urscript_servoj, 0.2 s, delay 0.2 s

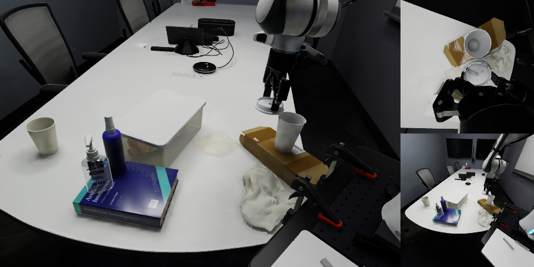R joints 9 14 -24 -143 23 154 -87, 442 -131 220, 0 8 -100, -77 64 5, 80. Camera 79 543 610, 57 -59 -57, -70 -72 5
servoj([0.1501, 0.2444, -0.4250, -2.4931, 0.3943, 2.6843, -1.5215])
rq_move(23)

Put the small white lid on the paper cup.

servoj([0.1486, 0.2282, -0.4283, -2.5031, 0.3795, 2.6747, -1.5120])
rq_move(138)
